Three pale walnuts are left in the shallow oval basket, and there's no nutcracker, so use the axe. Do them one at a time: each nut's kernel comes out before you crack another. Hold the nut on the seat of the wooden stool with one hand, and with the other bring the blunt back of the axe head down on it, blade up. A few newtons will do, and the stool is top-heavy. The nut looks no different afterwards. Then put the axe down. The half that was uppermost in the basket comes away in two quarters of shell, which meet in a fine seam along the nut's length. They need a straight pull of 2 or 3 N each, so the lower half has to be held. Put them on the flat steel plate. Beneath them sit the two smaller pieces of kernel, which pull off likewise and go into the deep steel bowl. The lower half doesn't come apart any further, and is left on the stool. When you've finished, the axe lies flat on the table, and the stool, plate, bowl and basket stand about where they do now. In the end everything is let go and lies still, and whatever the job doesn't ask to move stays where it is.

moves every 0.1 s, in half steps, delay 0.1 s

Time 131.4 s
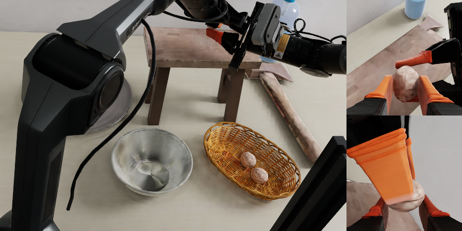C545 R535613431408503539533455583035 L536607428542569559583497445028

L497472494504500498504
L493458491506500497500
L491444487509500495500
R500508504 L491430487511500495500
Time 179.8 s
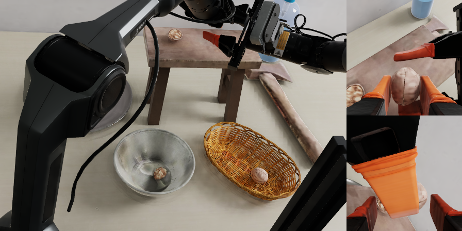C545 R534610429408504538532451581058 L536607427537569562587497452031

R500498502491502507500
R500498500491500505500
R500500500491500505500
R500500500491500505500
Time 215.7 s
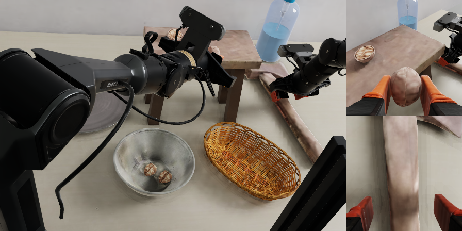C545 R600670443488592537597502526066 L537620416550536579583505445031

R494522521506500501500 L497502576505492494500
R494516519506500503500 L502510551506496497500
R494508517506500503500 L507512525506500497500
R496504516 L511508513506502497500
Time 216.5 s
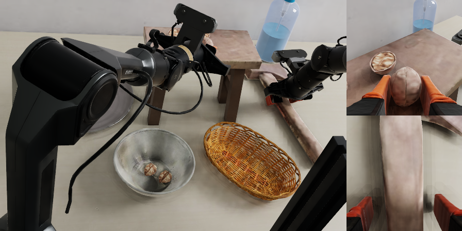C545 R599676446488592538596501526066 L536625428547533582586502450031

R499496510 L504502500
R499496508 L504502498
R499494508 L504502498
R497494508 L504502498
R497494508 L504502498
R499494508 L504502498
R499494508 L504502500
R499494508
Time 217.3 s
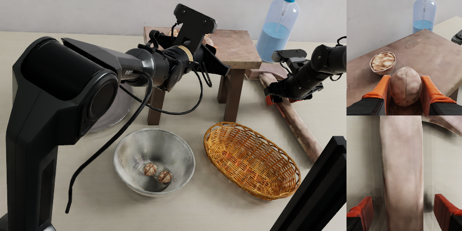C545 R599676446488592538596501527066 L536625428547532582586502450031

R499494508
R499496508
R499496506
R500498504
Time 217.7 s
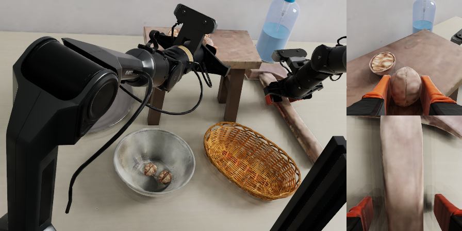C545 R598676447488591539596502526066 L536625428547532582586503449031

hold
hold
R500498502502500500460
R500498502502500500460
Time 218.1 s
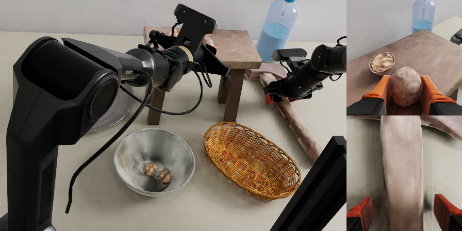C545 R598676447488591539596502526059 L536625428547532582586503449031

R498498500500500500460
R500498500500500500463
R500498500500500500463
R500498500500502500463
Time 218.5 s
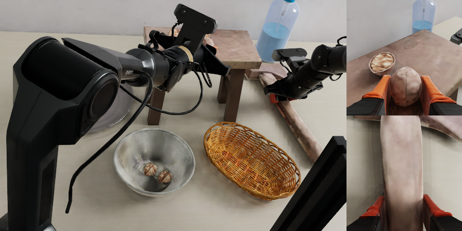C545 R598676447488591540596501526038 L536625428547532582586503449031

R497466524514502502490
R497434548528502503490
R498392538530502503490
R499352528532502504490
R500322518532502504490
R501308508532500504490
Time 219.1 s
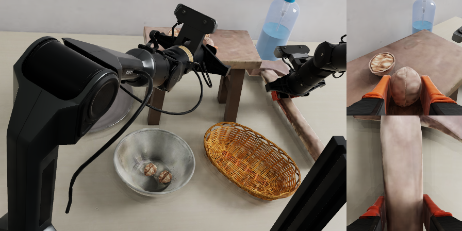C545 R598667446487590543597501526038 L536625428547532582586503449031

R503314512540496501490
R502322516547492497490
R505322529561488491490
R506318535572482486490
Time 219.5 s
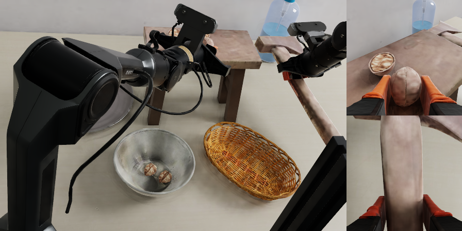C545 R599651445487585551596498528038 L536625428547532582586503449031

R503312541582480483490
R503304543591478482490
R498304536591480482490
R495304528589480480490
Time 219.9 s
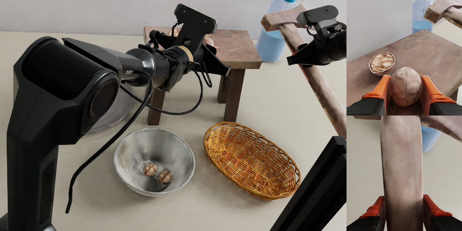C545 R600636447487570570591481536038 L536625428547532582586503449031

R490308517587482480490
R485306508587482476490
R482304502588482472490
R480300496588482468490
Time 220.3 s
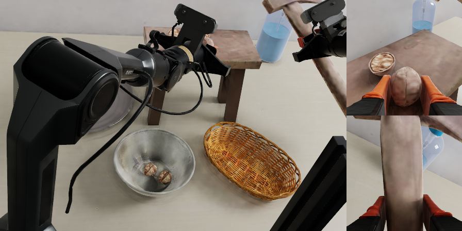C545 R599623448484550585582459539038 L536625428547532582586503449031

R479300488589482464490
R480300482589484464490
R475302473589484462490
R468302466589482458490
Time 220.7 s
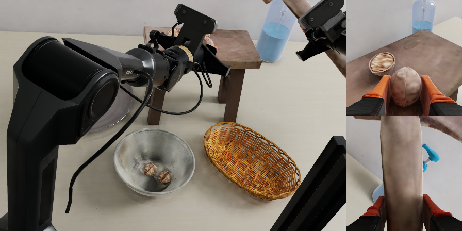C545 R595611447480529594566433535038 L536625428547532582586503449031

R459302455590484454490
R458304445592486454490
R455304433594488454490
R456304425598490457490
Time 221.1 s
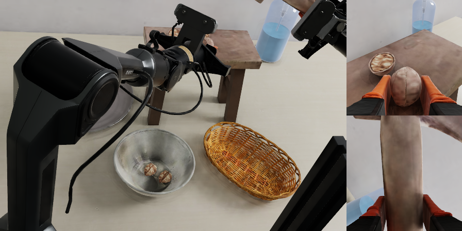C545 R587598441472508596534408518038 L536625428547532582586503449031

R458312427592492466490
R460322429586492474490
R463340439572492486490
R464356448563492495490
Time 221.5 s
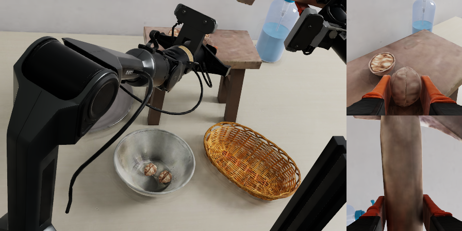C545 R579588435463490592511401494038 L536625428547532582586503449031

R454380461552488504490
R445400472545484511490
R458438483539488514490
R475468487537492514490
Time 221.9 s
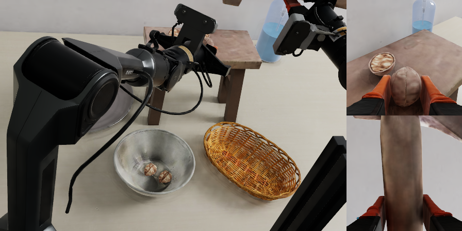C545 R571588434457485589508401488038 L536625428547532582586503449031

R494488485534496516490
R504498482534498516490
R502498484524498505490
R499492490513498495490
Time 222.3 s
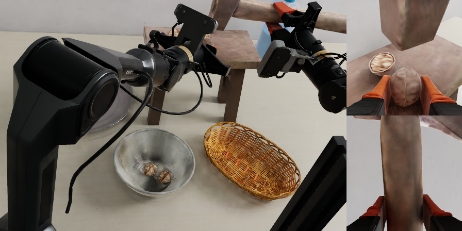C545 R568607434455489588506401491038 L536625428547532582586503449031

R494488495506498487490
R490504501499498478490
R492500499501498478490
R492498499504498480490
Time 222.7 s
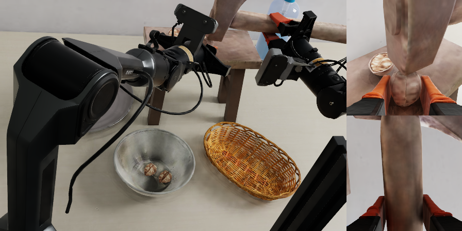C545 R568608434454493589506400495038 L536625428547532582586503449031

R492498497506498481490
R492496497508498481490
R493496495508498479490
R493496495508498479490
R492496497508498479490
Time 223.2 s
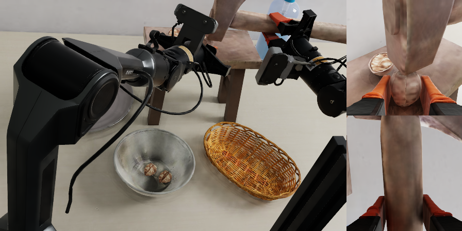C545 R568608434455494589506400496038 L536625428547532582586503449031

R492496497510498479490
R493496495510498481490
R493496495510498481490
R494496495510498481490
R494496497510498479490
R494496497510498481490
R493496495510498481490
R495460491515498488490
R499424488523498495490
R504370482534500506490
R509314477544500517490
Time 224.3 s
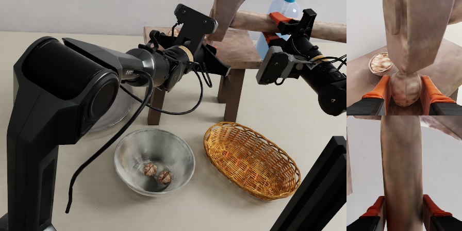C545 R568608434454496589504400498038 L536625428547532582586503449031

R537288472550506522490
R564264467555510528490
R576290472547512531490
R575330480535512532490
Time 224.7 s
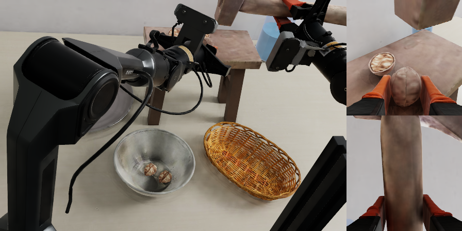C545 R574592433459487590507401489038 L536625428547532582586503449031

R567382498514510538490
R561416511499508544490
R559438527485506557490
R558446539478508566490
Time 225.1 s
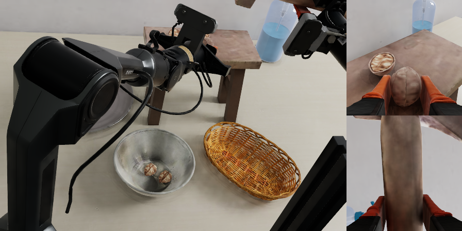C545 R582593437466496594521402503038 L536625428547532582586503449031

R554448542480510570490
R548452540482512566490
R544454535487516563490 L498488500
R542454535487518561490 L498474502
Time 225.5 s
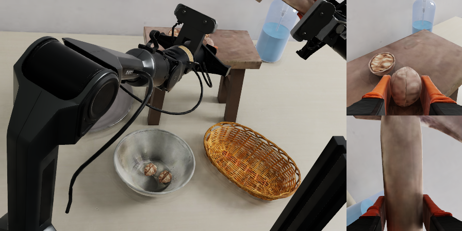C545 R590604444474516595551418527038 L536625428547532582586503449031

R536454534487520559490 L499462510494498503500
R532456534487520559490 L500450518487498507500
R528460533488520553490 L501438522479498510500
R526464535486520549490 L501430524475498509500
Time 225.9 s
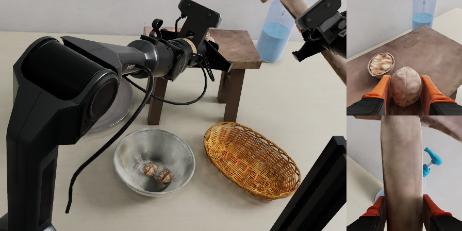C545 R594615447480535591574445537038 L537622430545543578586503449031

R522468535485522543490 L498430514473498511500
R520472535486522539490 L494436503469500511500
R518476532484524534490 L491440491471502509500
R518480532482524530490 L492442485475504507500
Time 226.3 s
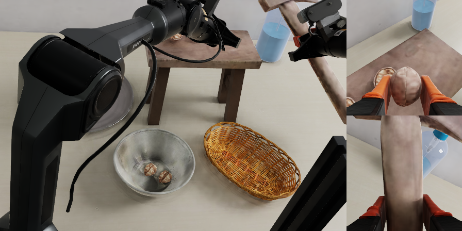C545 R596626448483553583586467539038 L537616431541559570586501449031

R515490528479526526490 L494450481483504504500
R511498523475524521490 L496454483488504503500
R506510517469526521490 L495460489494502499500
R503522512467526520490 L496464496498502498500
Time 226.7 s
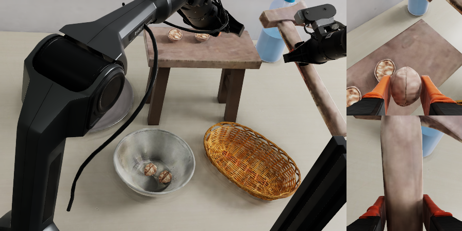C545 R598641447487576564595490531038 L536611427539570559584498446031

R502526518476522515490 L498468500
R501528526485520512490 L500470504505500494500
R499534544499514510490 L501470506507498495500
R497538560511510507490 L501470508507498495500
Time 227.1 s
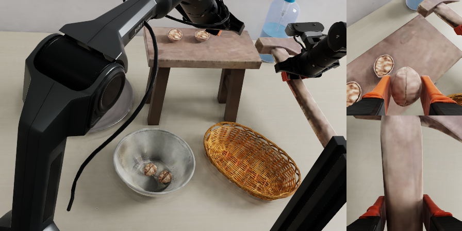C545 R598655445490588546597499523038 L536611426539572557584498446031

R497536566519506506490 L501470508507498493500
R496530568524504505490 L499470506509500493500
R499514548520504504490 L499470506509500493500
R503506527512502503490 L499470506509498493500
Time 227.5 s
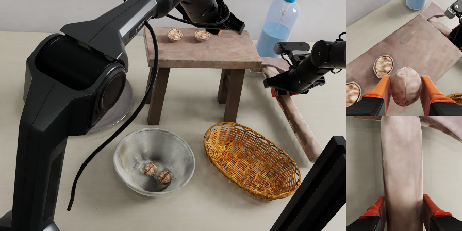C545 R598672448490590542598501520038 L536611426539572557584498446031

R505498511506502501490 L499470506509498493500
R506498501502502500490 L499470506509498493500
R506504497498502500490 L499470508509498495500
R505510493496502500490 L499470508509498493500
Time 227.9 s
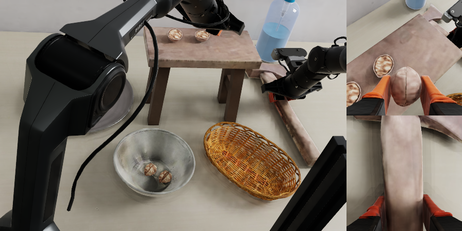C545 R598675448490590542598501520038 L536611426539572557584498446031

R505508493 L499468506509498493500
R507508493 L499470508509498493500
R507508493 L501470506509498493500
R505508493 L499470508509498493500
R505508493 L499470508509498493500
R505508493 L499468506509498493500
R505508493 L499470508509498493500
R505508493 L499470508509498495500
R505506494 L499470506509498493500
R505506494 L499468506509498493500
R505506494 L499470508509498493500
R505506494 L499470508509498493500
R505506494 L499470508509498493500
R505506494498500500521 L501466506509498493500
R505504494498500500521 L499462508509498493500
R505504494498500500518 L499458506509498495500
L499456506509498495500
R501462492 L500462504507498495500
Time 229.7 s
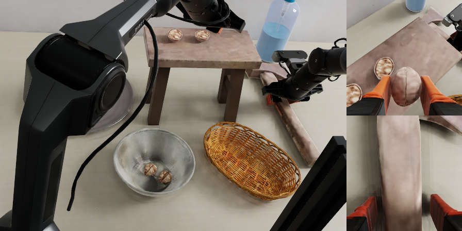C545 R599677446491591540598502519058 L536608427540571558584498446031

R502428482 L500466504504498496500
R504378468 L498472504
R507340460 L498476504
R512340469506500497500 L498482504
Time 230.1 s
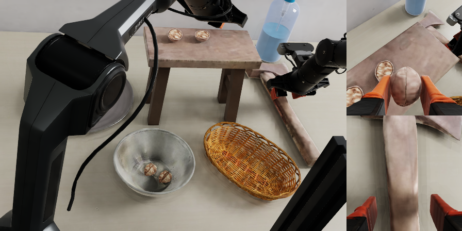C545 R599663442490591540598502519058 L536606427540571558584497446031

R516348482515500494500 L498482504
R523366511527498489500 L497482506504498496500
R529376531538496484500 L497482506504500496500
R529386560555492480500 L497482506
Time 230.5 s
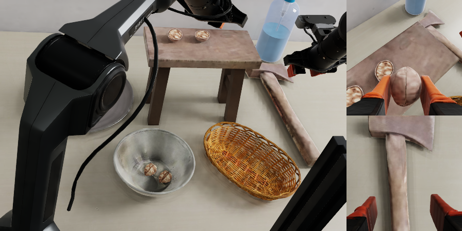C545 R602642442494587549598496518058 L536606427540571558584497446031

R531388582569490476500 L498482504504498496500
R514386590579482477500 L500482504504498496500
R496388586581476479500 L502482504
R466388567578464485500 L502482502
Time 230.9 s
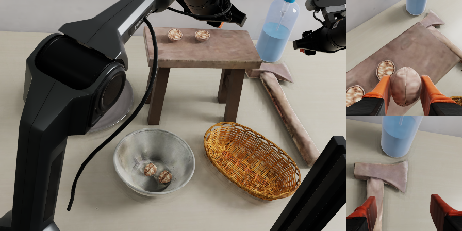C545 R606630453499568573596479520058 L536606427540571558584498446031

R444386550574456488500 L502482502
R421390523570448490500 L502482502
R405392503567442492500 L502482502504500496500
R386406475559434497500 L502482502
